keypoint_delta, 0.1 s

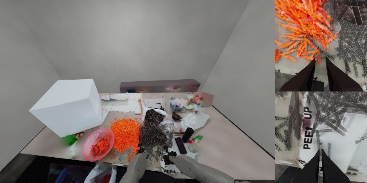R 270 996 245, -2 98 17, 99 0 13, 6. L 21 1000 271, -2 99 17, 98 -1 19, 30. Base. Camera 1015, -1 56 83, 100 2 0

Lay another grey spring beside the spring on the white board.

R502503501488499498513499501 L499502502494500499503500500 B500500500
